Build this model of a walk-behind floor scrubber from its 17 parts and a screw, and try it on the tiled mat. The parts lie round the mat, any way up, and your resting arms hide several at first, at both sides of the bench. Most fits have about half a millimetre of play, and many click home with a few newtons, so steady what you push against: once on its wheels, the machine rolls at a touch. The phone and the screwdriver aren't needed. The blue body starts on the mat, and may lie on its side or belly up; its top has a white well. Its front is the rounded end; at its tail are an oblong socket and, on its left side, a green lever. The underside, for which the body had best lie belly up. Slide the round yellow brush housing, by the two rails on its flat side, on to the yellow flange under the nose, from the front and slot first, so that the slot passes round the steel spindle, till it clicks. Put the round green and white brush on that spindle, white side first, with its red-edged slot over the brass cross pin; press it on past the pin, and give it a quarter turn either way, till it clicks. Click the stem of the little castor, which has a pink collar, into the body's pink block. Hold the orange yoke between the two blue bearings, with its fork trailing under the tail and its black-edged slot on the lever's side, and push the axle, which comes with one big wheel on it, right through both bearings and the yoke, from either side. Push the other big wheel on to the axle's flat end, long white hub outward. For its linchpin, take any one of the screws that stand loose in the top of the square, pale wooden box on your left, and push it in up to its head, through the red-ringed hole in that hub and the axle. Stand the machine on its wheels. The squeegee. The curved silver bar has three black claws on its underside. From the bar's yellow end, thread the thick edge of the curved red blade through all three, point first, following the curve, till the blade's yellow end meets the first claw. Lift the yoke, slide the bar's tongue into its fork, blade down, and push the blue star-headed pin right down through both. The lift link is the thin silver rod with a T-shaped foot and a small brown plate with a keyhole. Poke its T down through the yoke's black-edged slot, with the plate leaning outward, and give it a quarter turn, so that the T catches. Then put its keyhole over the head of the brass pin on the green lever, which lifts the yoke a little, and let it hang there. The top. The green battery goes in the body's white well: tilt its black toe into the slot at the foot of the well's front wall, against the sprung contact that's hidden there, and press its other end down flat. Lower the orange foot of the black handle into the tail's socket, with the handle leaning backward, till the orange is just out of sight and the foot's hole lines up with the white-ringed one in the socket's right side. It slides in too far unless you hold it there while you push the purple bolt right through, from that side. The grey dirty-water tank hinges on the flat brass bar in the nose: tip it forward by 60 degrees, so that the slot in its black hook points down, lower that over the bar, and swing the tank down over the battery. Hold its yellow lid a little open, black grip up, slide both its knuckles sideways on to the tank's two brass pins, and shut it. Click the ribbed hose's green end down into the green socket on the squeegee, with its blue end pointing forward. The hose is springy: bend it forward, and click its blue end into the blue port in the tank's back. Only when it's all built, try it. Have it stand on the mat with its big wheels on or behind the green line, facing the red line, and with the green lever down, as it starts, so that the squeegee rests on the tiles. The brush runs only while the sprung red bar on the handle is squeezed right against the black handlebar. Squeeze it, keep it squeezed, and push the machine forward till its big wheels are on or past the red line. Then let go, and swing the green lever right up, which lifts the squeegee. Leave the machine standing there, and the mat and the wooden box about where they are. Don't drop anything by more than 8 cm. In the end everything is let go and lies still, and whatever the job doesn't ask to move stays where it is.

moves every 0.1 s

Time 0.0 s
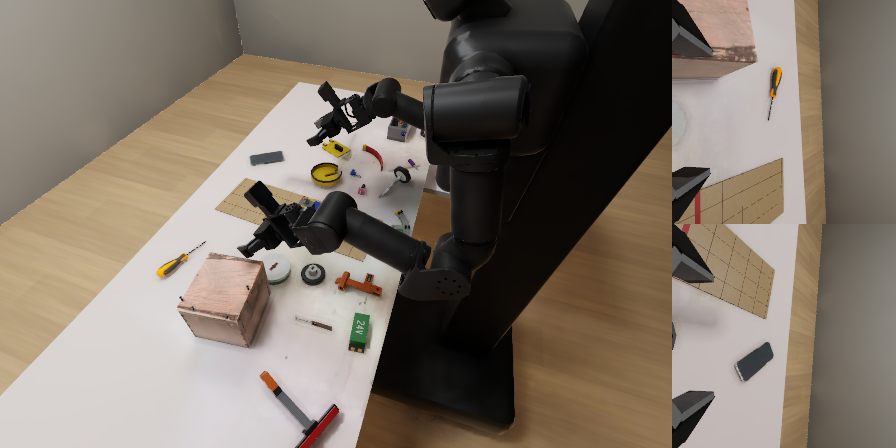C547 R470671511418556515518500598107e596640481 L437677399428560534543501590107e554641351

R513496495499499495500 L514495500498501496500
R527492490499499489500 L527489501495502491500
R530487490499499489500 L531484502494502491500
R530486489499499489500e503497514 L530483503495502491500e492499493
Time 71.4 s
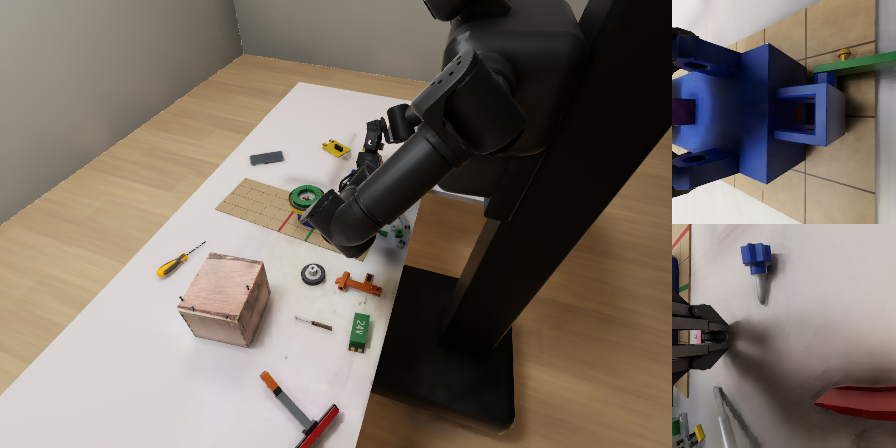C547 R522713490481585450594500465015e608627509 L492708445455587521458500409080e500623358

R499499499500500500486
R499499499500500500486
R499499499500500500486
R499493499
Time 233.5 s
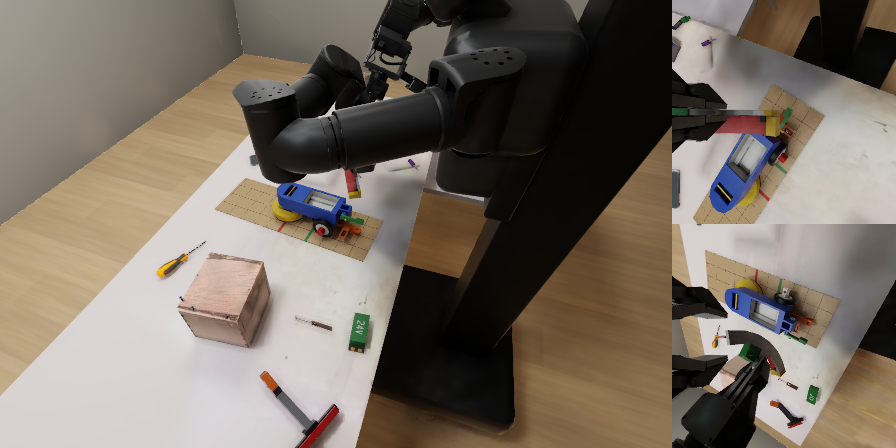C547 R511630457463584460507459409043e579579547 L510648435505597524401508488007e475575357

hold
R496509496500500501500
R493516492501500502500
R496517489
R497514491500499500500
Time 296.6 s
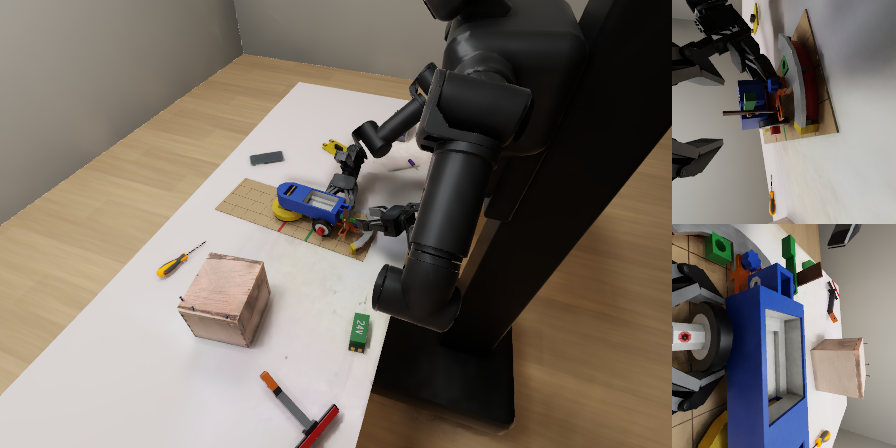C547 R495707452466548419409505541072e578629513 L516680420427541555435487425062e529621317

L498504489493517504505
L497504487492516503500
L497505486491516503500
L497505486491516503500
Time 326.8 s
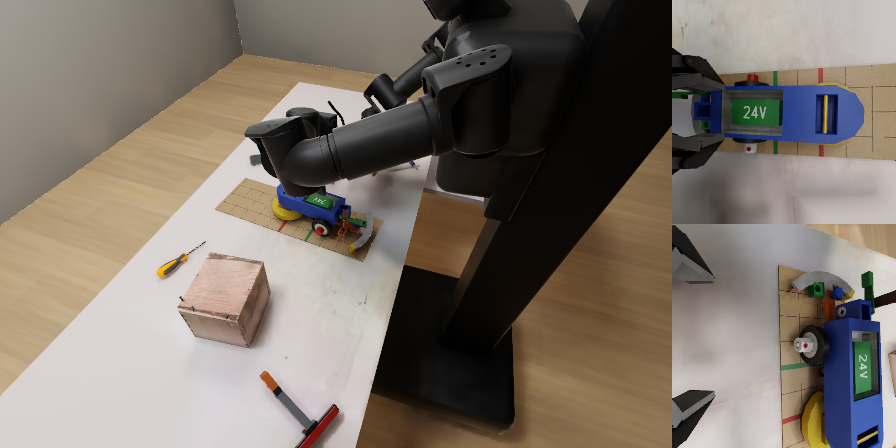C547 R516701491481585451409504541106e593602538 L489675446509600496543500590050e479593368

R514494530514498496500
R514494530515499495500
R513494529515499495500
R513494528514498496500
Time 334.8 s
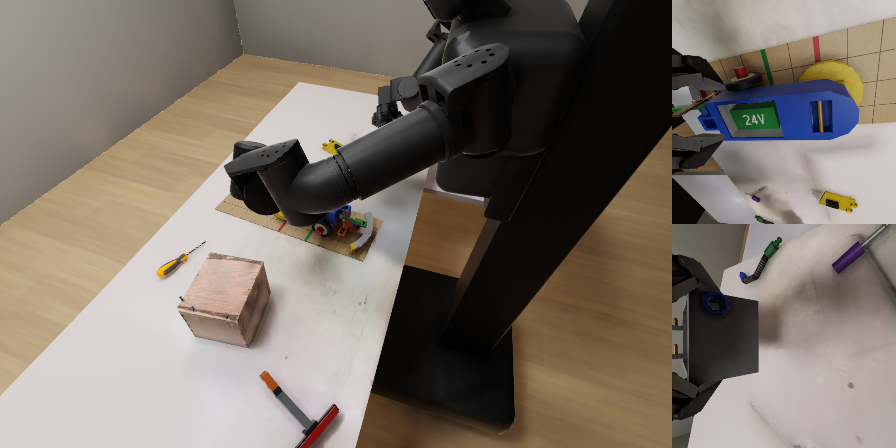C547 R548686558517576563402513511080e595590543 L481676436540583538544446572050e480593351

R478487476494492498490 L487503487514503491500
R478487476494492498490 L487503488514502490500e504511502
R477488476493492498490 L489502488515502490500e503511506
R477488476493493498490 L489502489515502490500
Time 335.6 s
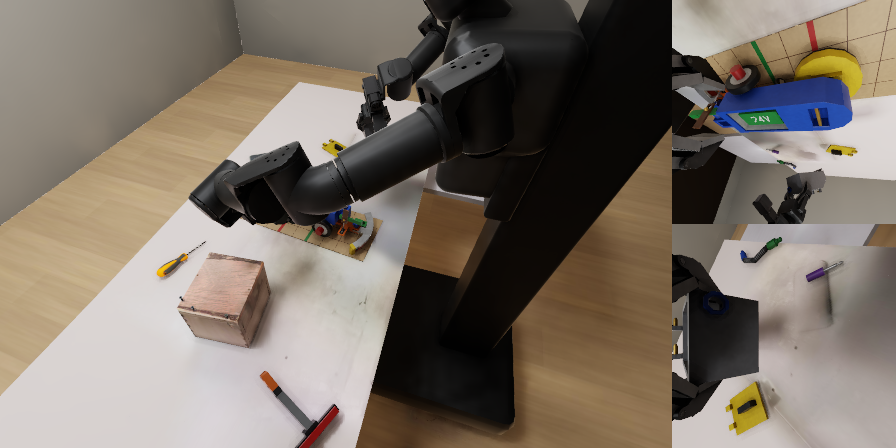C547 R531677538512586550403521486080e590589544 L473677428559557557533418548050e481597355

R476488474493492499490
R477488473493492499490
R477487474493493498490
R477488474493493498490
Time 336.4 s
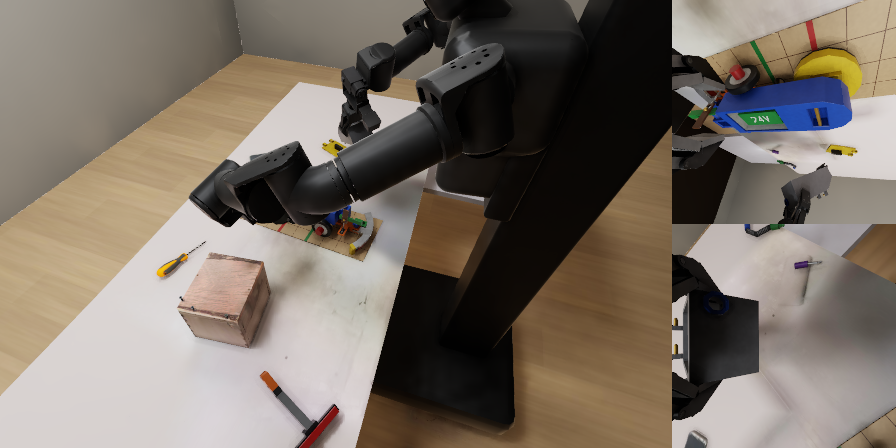C547 R514668516509594534411523460080e578593542 L473677428559557557533418547050e481597355

R477488475493493498490
R476487475494493498490
R477488474493492498490
R477488474493492498490
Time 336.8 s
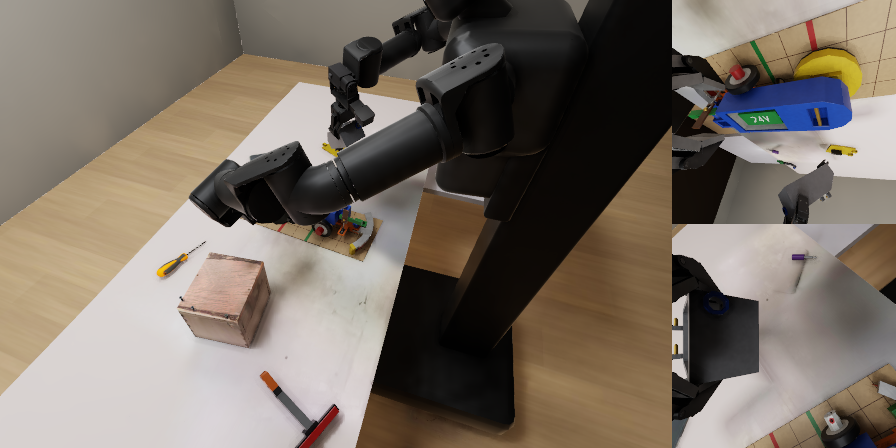C547 R506664505509596525417522448080e569595540 L473677428559557557533418547050e481597355

R477488475493493498490e472495495
R477488474493493498490e471491495
R477487477494492498490 Le498495499
R477488475494492498490 Le498495499
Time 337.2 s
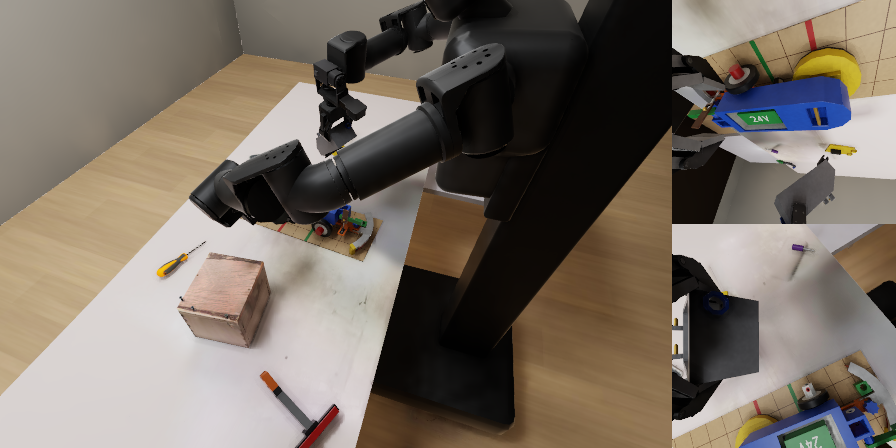C547 R497659494511598516425519437080e558594537 L473677428559557558533418547050e481597355

R477488475494492498490
R477487474493492498490e471489490
R478487474493493498490e471485490
R477487476494492498490
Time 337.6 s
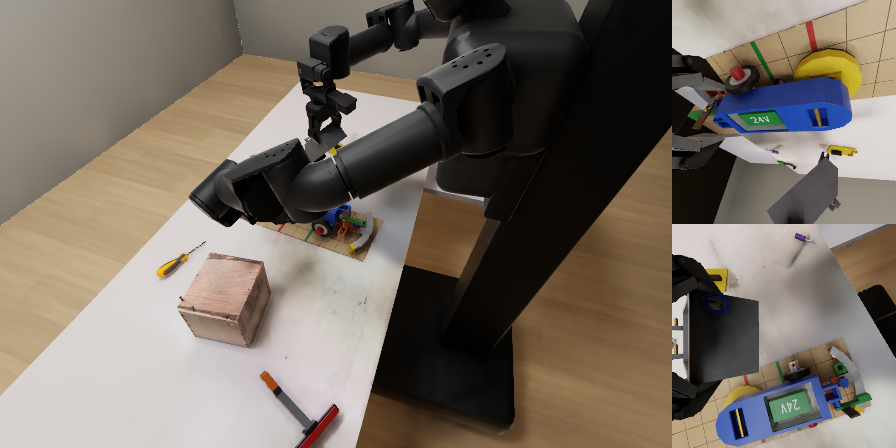C547 R488654483513599508433515427080e547591533 L473677428559557557533418547050e481596355

R478488474493492498490
R478488474493493498490
R478487474493493498490e471484484
R478487474493492497490e471480482
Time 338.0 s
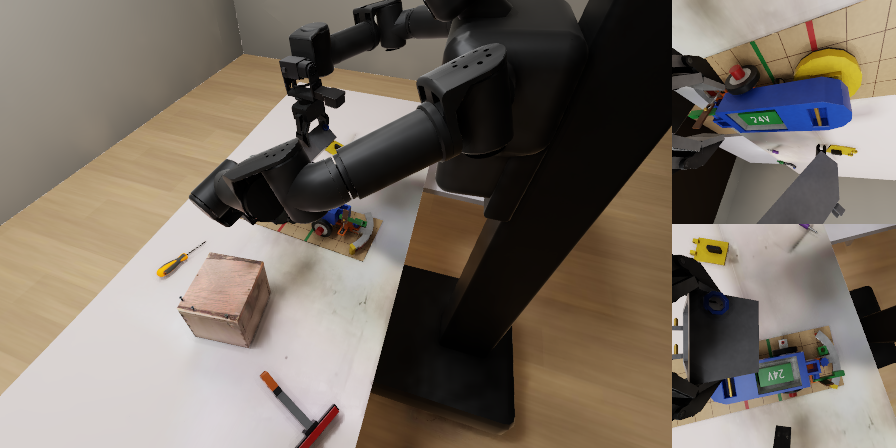C547 R480650472517599499442509419080e536588526 L473677428559557557533418547050e481596355

R477487477494492498490
R477488475493493498490
R479489475493493498490
R486492484496496499490e483485485
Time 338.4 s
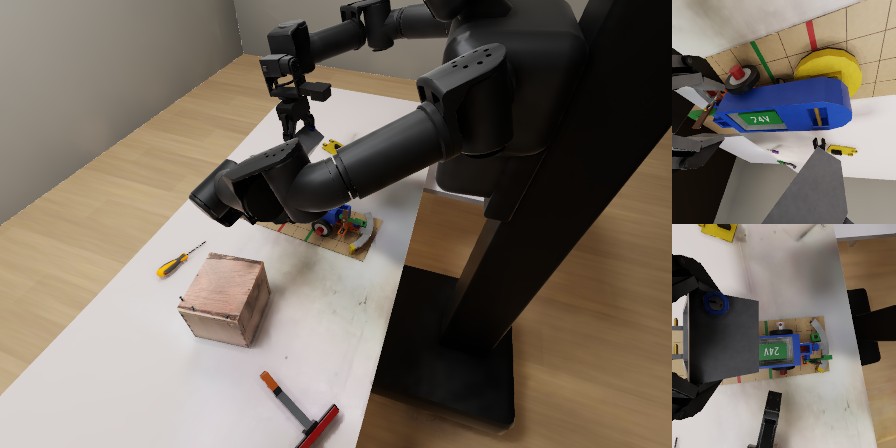C547 R472646463520598492451503413080e526585517 L473677428559557557533418547050e481596355

R489495486497497499490e485483486
R488495488497495498490
R488496485496496498490
R492498490497498499490
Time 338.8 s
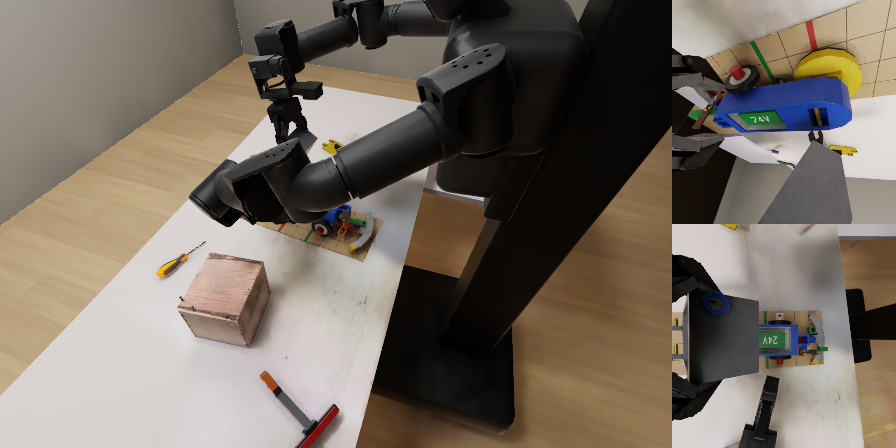C547 R468645458523597489456501410080e521581511 L473677428559557557533418547050e481596355

R496502495e495492494
R499507498e496491497
R500507501
R500506499
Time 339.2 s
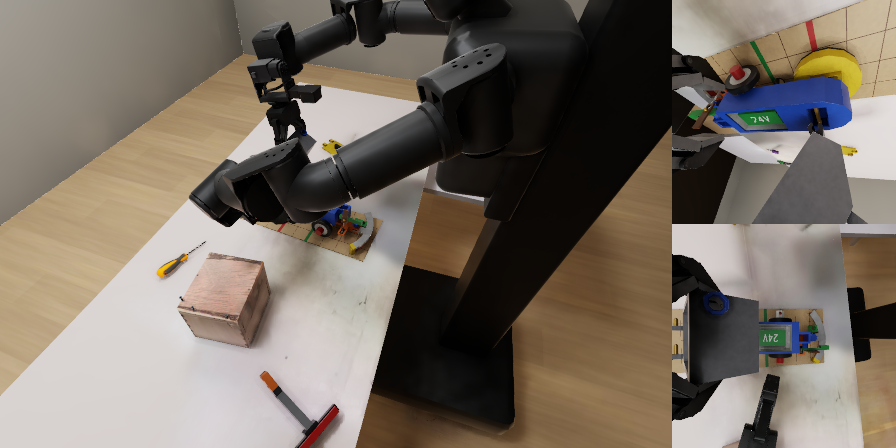C547 R467647457523597489456500410080e520580509 L473677428559557557533418547050e481596355

R500506498
R500508498
R500508498
R501505498e498497498
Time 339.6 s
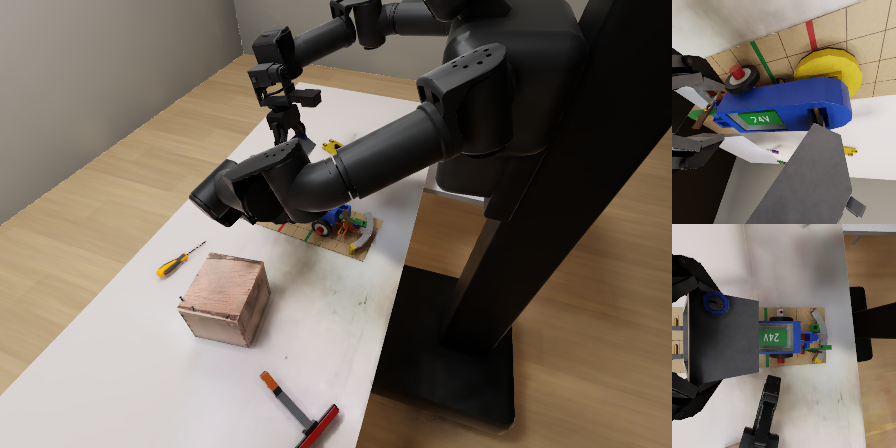C547 R467650457523597488456500410080e520581508 L473677428559557557533418547050e481596355

R501501498e499495499
R500498499
R500499498
R501499497
R500499497
R500499498
R500499498
R500499498
R501499498
R501499498
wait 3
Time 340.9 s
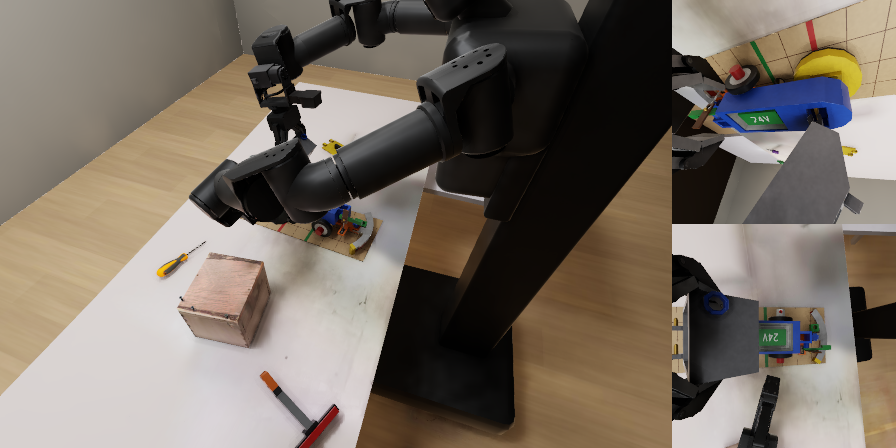C547 R467650457523597488457500410080e519580508 L473677428559557557533418547050e481596355

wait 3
R499500500
hold
R499502500
R499503499
R500504499
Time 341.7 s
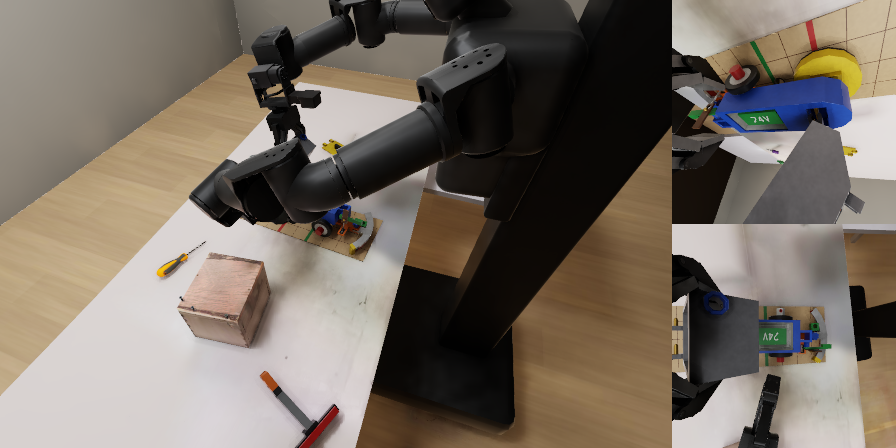C547 R467650457523597488456499410080e519580508 L473677428559557557533418547050e481596355

R500505500
R500506500
R501505500
R501505499
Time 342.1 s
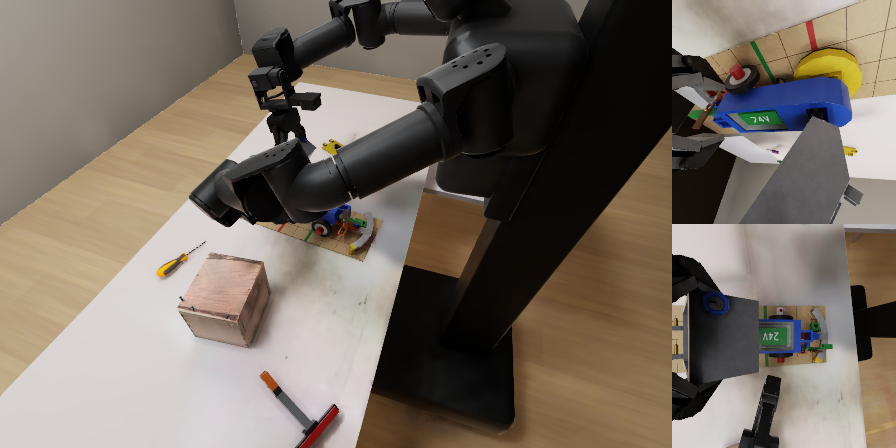C547 R467652457523597488456499410080e519580508 L473677428559557557533418547050e481596355

R500505500
R500505500
R500505500
R501505499
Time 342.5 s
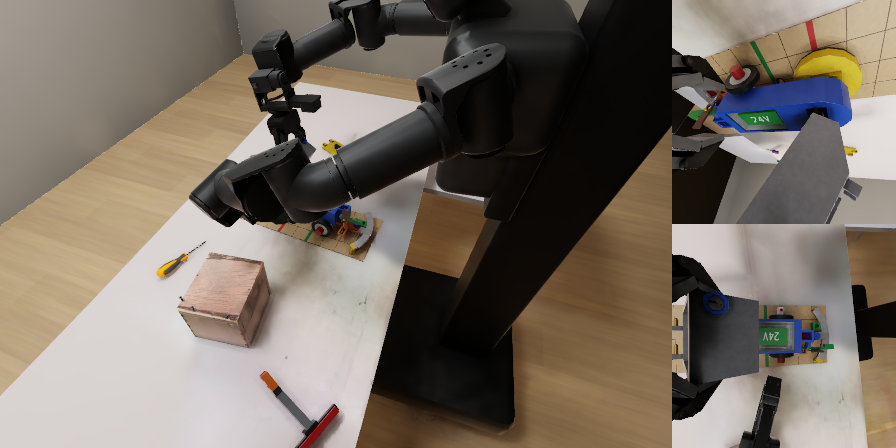C547 R467653457523597488456499410080e519581507 L473677428559557557533418547050e481596355

R501506500
R500506500
R500505500
R500505499
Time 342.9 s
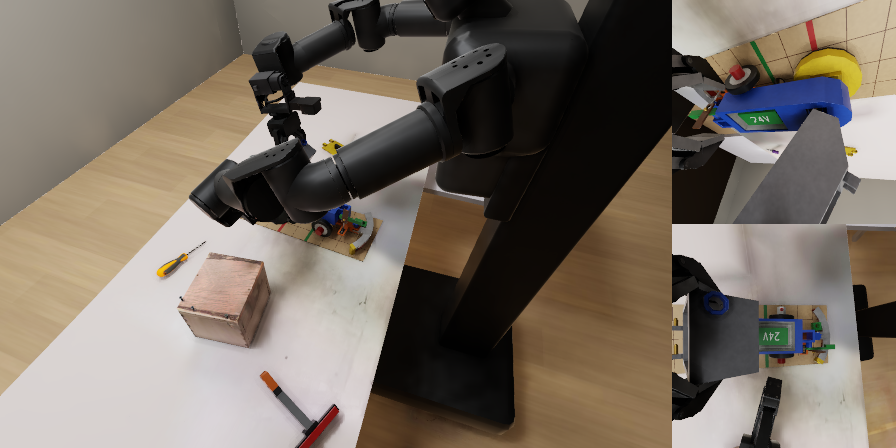C547 R467655457523597488456499410080e519582507 L473677428559557557533418547050e481596355

R501505499
R501504500
R500502500
hold
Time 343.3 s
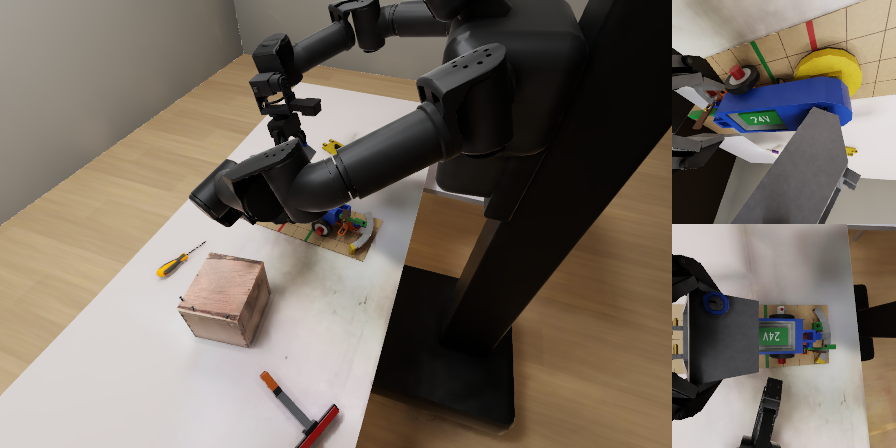C547 R467655457523597488456499410080e519582507 L473677428559557557533418547050e481596355

hold
R501502500
R501502500
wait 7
R504503498502500503490
R507504497503500506490
R508504497503500506490
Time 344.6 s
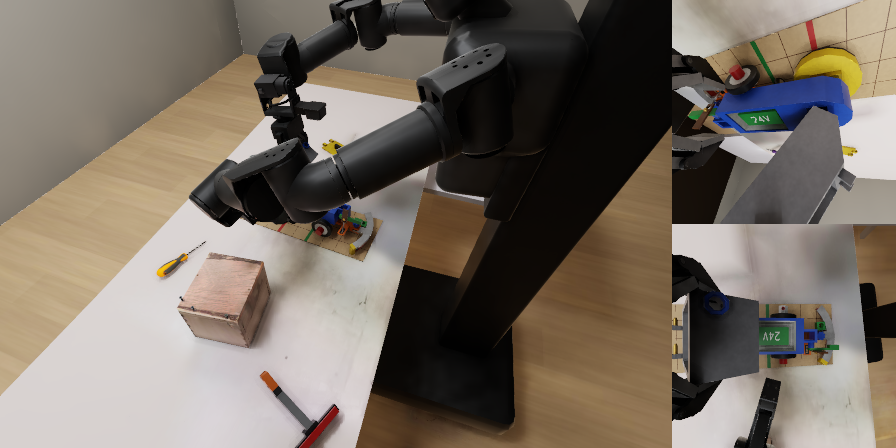C547 R468656456518598491457499410080e521581510 L473677428559557557533418547050e481596355

R508504497503500506490
R508504498503500507490
R508504498503500507490
R508504498503500506490
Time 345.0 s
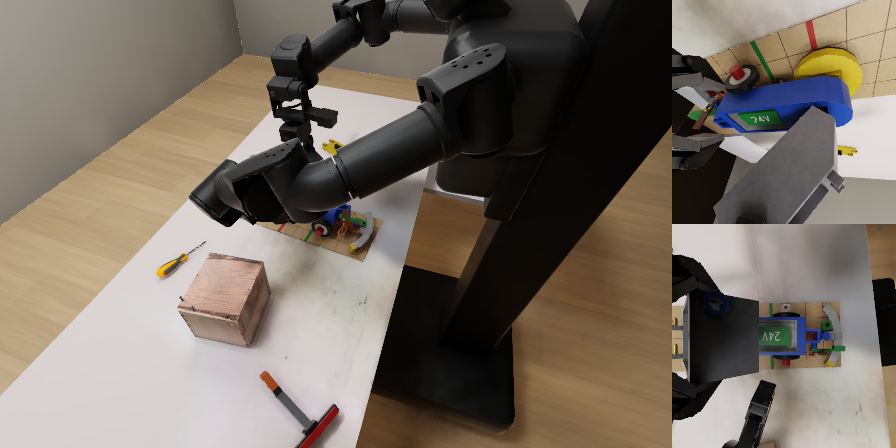C547 R471657454508600496457499410080e523581514 L473677428559557557533418547050e481596355

R508505498503500506490
R508505498503501506490
R508505498503501507490
R508505498503500507490
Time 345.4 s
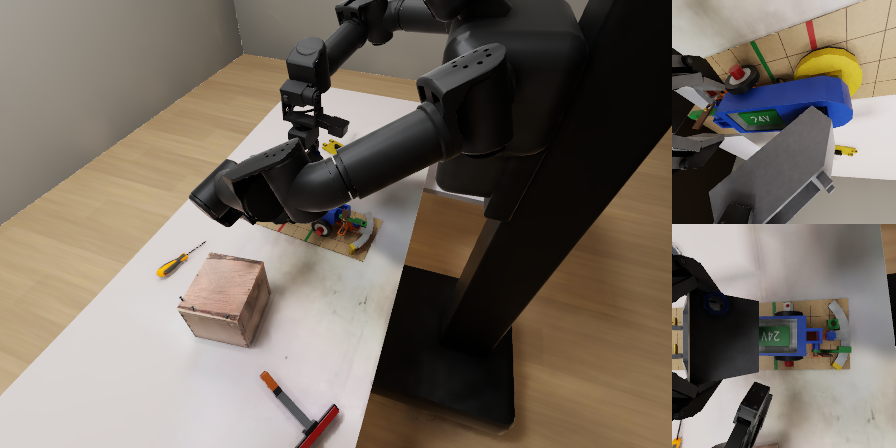C547 R474659452498600500457499410080e525581517 L473677428559557557533418547050e481596355

R507505498503500506490
R507505498503500506490
R507506499503501506490
R507506499503501506490
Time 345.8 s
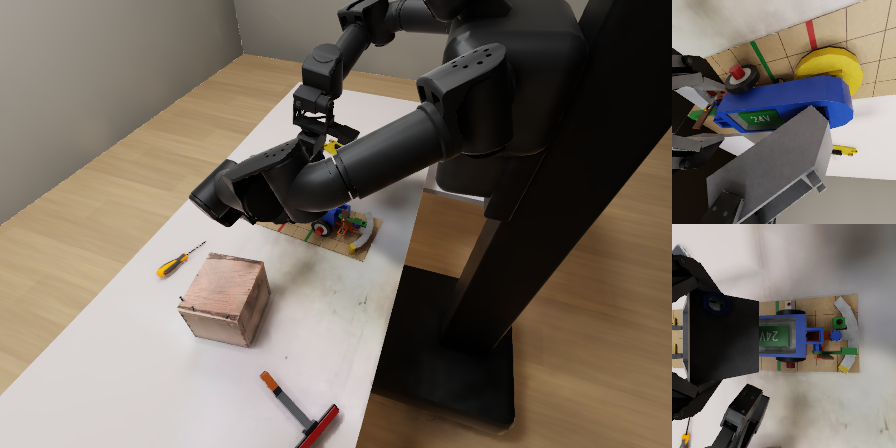C547 R477661451489599505457499410080e527583518 L473677428559557557533418547050e481596355

R507506499503500506490
R507506499503500506490
R507506499503501506490
R507507499503501506490
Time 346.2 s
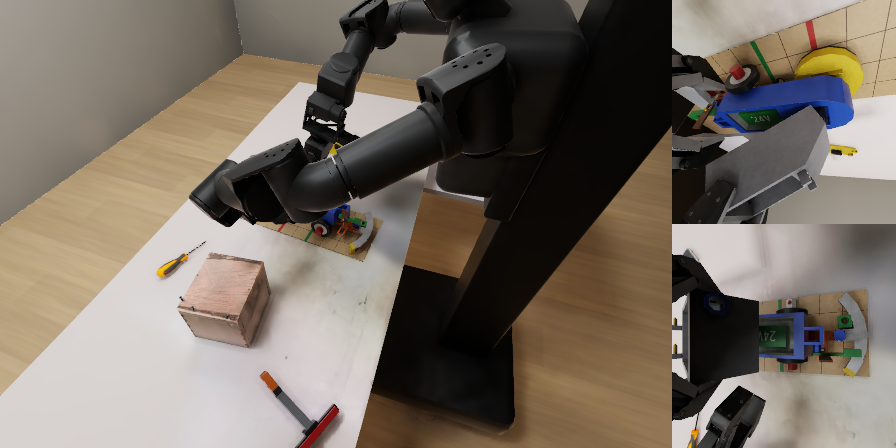C547 R480663450479597509457499410080e528585519 L473677428559557557533418547050e481596355

R507507499503500506490
R506506499503500505490
R505506499503501505490
R504504499502501504490e503509499
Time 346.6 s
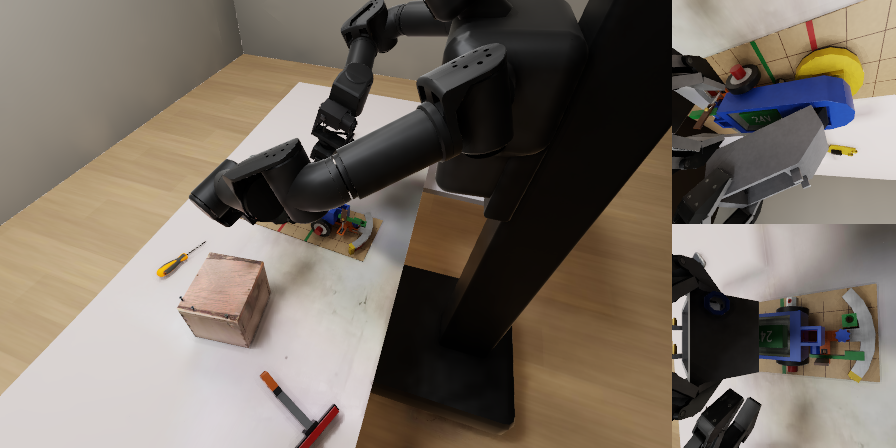C547 R482666449471595513457499410080e528587518 L473677428559557557533418547050e481596355

R504504499502500504490
R504504499502500504490
R504504499502500504490
R502502499
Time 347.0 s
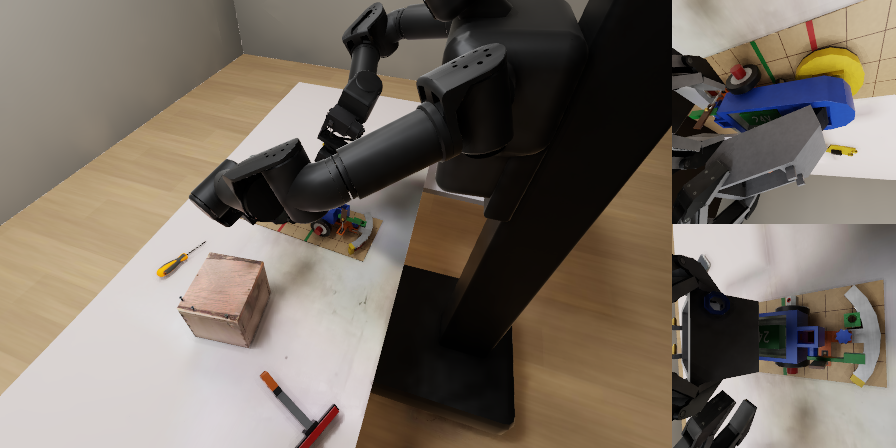C547 R483668449466593516457499410080e529590517 L473677428559557557533418547050e481596355

hold
hold
hold
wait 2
R502503499502501504490
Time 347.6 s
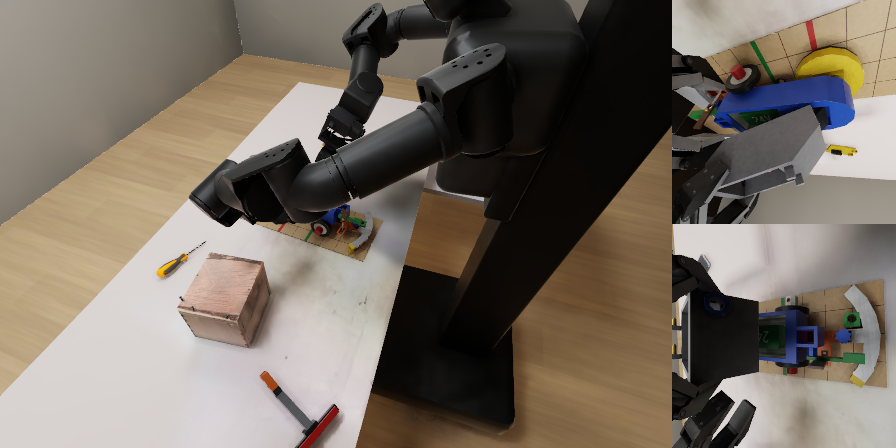C547 R483668449464592517456499410080e528591516 L473677428559557557533418547050e481596355

R505507498504501508490
R508511496504499509490
R508511495504499509490
R507511496504500509490
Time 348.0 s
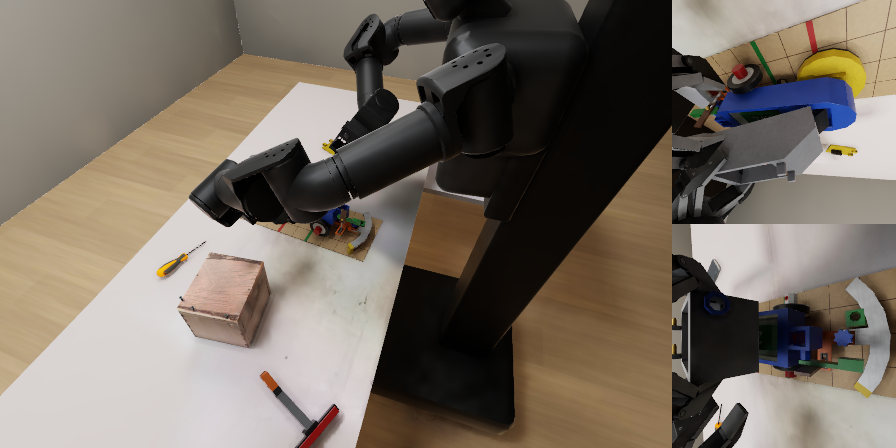C547 R486672447453585522456499410080e528596513 L473677428559557557533418547050e481596355

R505511496504500508490
R503507498503500505490
R502506499502500505490
R501506500502500505490
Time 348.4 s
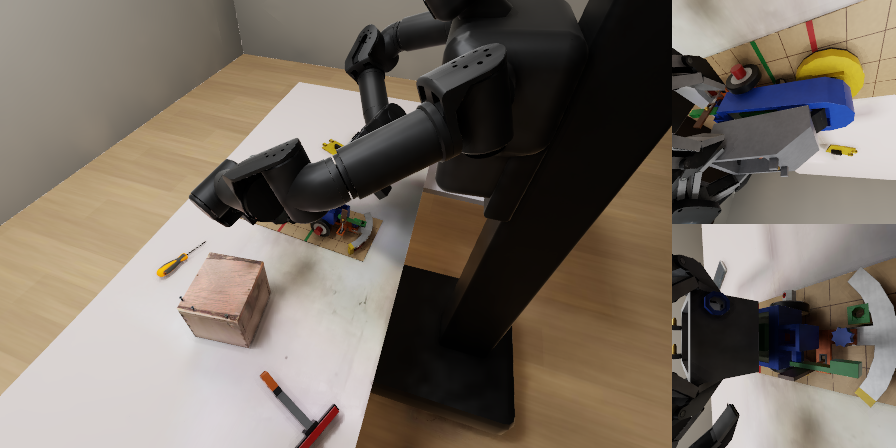C547 R488675446446580526456499410080e528600509 L473677428559557557533418547050e481596355

R502507499502500505490
R501505499502500505490
R501504499502500503490
R500503500502500503490
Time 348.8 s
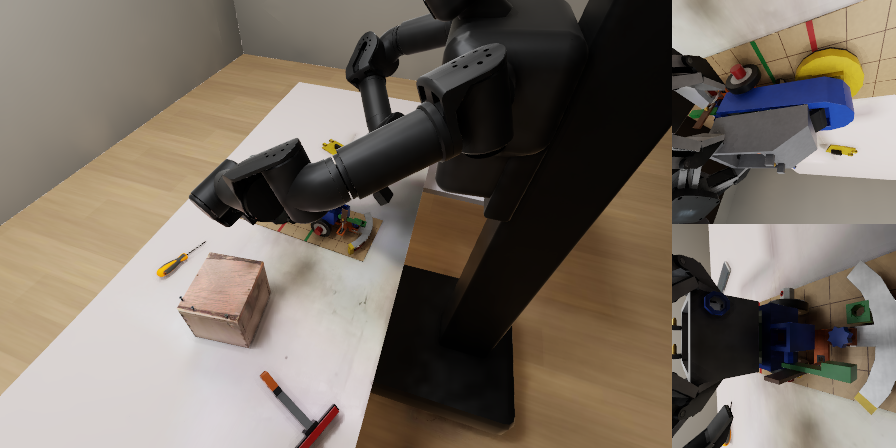C547 R488677446441576528456499410080e528603507 L473677428559557557533418547050e481596355

R500503500501500503490
R500503500501500503490
hold
hold
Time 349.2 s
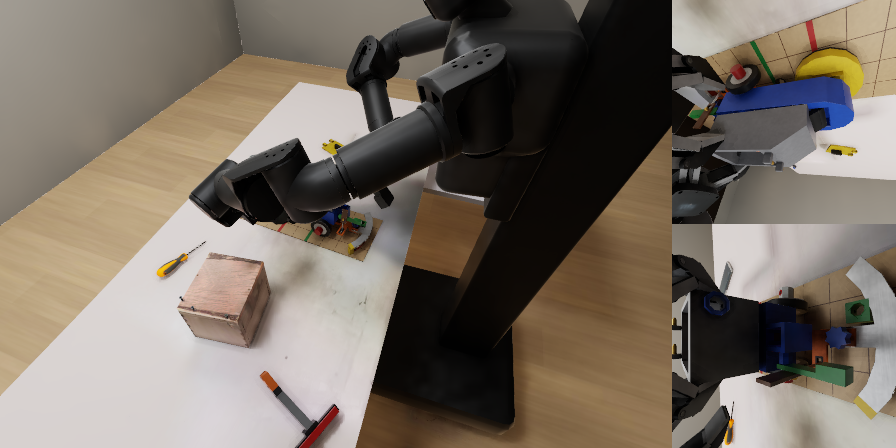C547 R489678446439574529456499410080e528604505 L473677428559557557533418547050e481596355

hold
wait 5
R501500499
R501500499500500500516
R500500500500500500516
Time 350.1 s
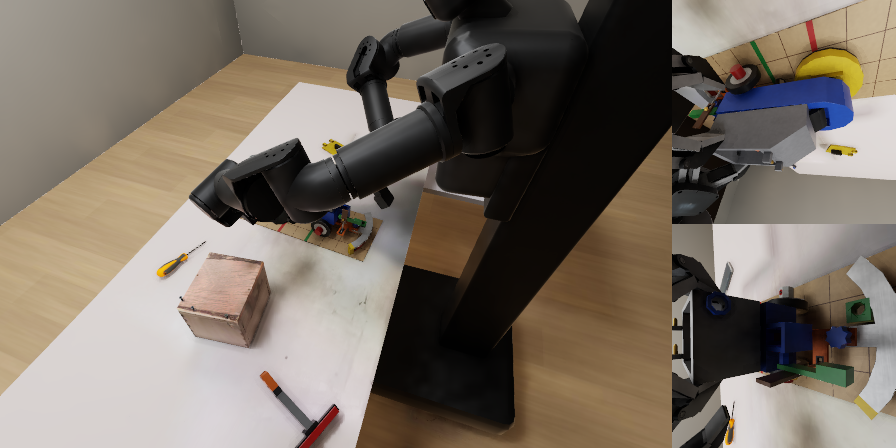C547 R489678446439574529456499410086e528604505 L473677428559557557533418547050e481596355

R500500500500500500514
R500500500500500500505
hold
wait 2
R505495498
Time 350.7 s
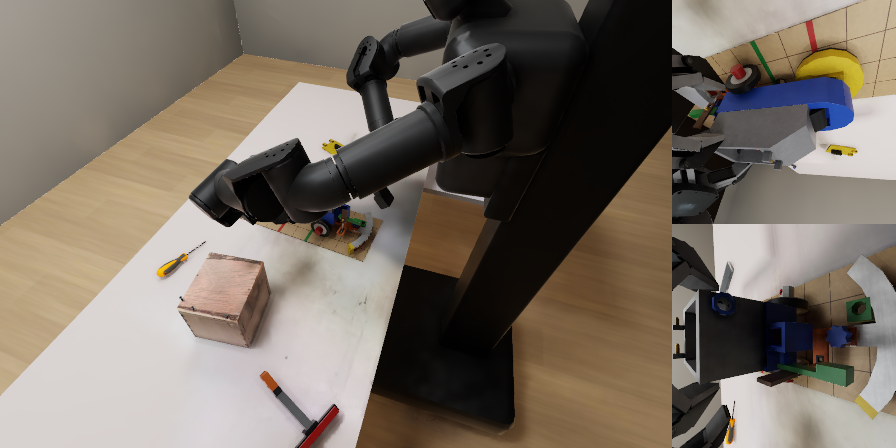C547 R489678446439574529456499410095e528604505 L473677428559557557533418547050e481596355

R510489496
R518479491
R524472488
R515483490e502502500
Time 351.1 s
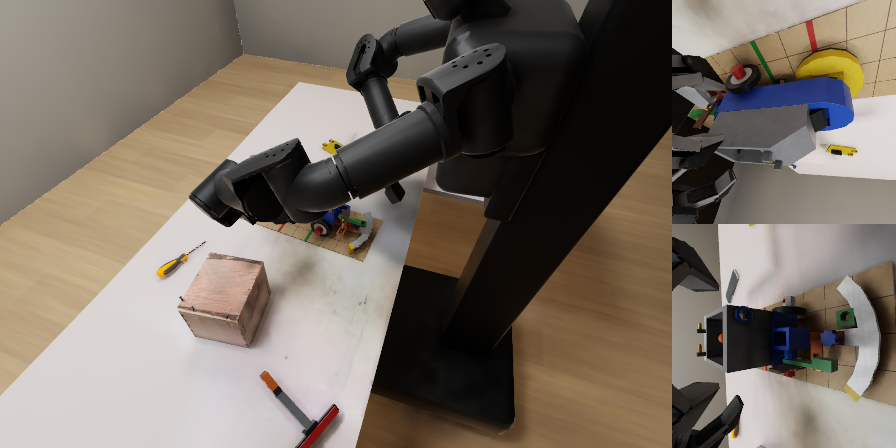C547 R496669443439573529456499410095e527603505 L473677428559557557533418547050e481596355

R504495496e504504502
R502501502
hold
R500488509498504497460
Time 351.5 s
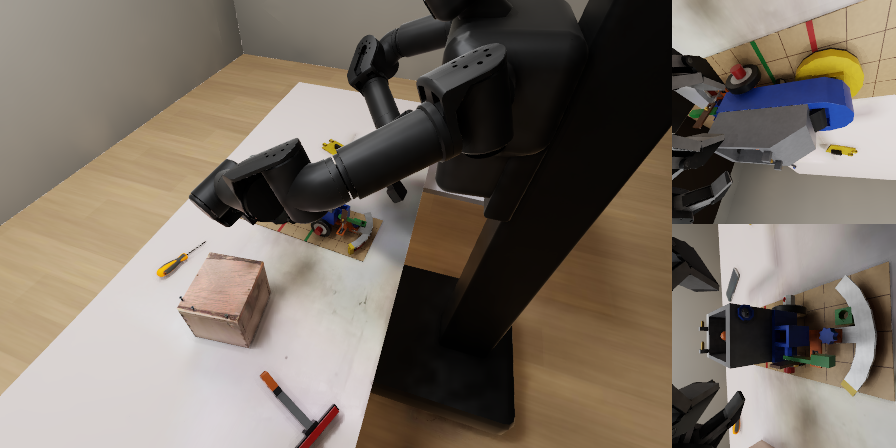C547 R497668443440575529455499411091e528603506 L473677428559557557533418547050e481596355

R500476517496507494460
R496481526494510492460
R496493531493511490471e513484533
R497498534492513490484
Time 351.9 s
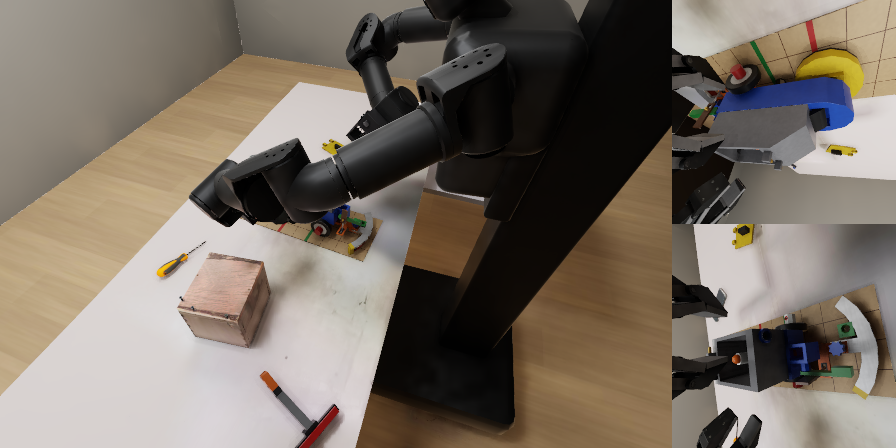C547 R496663453456585529442498418043e528593515 L473677428559557557533418547050e481596355

R497498532491514490493
R498498531491514490500
R497497530492514492500e518485525
R499498529492515494500e518487522
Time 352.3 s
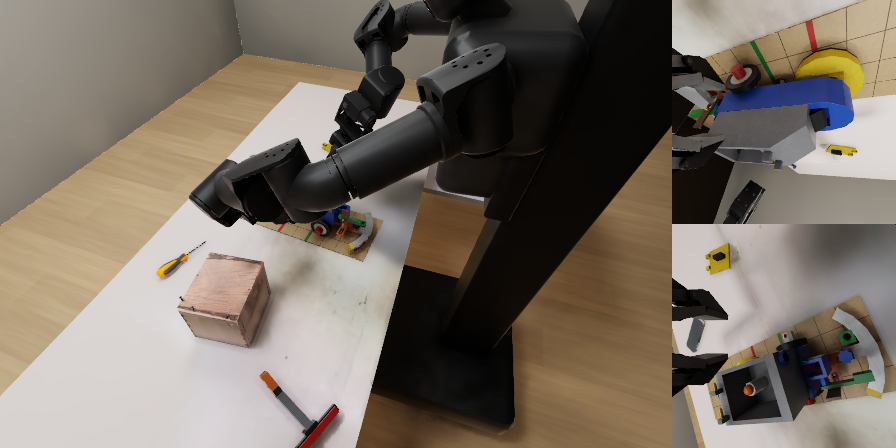C547 R496664466474593525426498432039e537589526 L473677428559557557533418547050e481596355

R499498528491516496500
R501499527491517496500
R503499526491517496500
R503500525491516496500
